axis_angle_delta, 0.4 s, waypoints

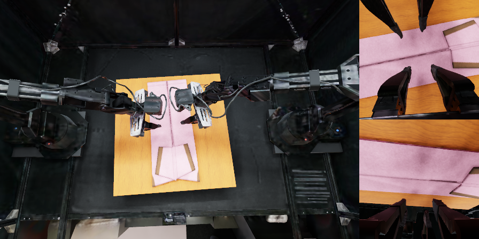R 23 -11 163, -13 63 -77, -98 -22 -2, 35. L 12 70 163, -3 -64 -77, -100 6 -1, 34. Camera -200 5 840, 30 -1 -95, -2 -100 1

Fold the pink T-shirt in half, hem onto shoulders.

right position: 6.7 0.4 -1.3; rotation: -0.41 0.23 -0.88 3.3; gripper: 3.6
left position: 6.8 1.0 -1.3; rotation: 0.19 0.27 0.94 4.2; gripper: 3.5
